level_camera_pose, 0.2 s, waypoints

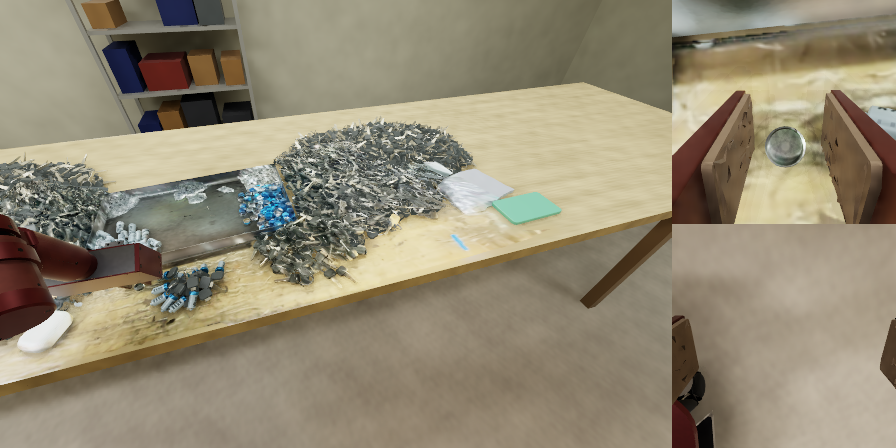R 414 888 -92, 1 99 14, 100 -2 4, 74. L -362 432 322, -12 87 49, 97 0 24, 25. Base. Camera 452, 0 67 74, 100 0 0
R603722227501599514600498504074 L410608331488587549597500524025 B500500500

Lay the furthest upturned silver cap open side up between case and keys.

R604722227 L409608330487586549597500524007
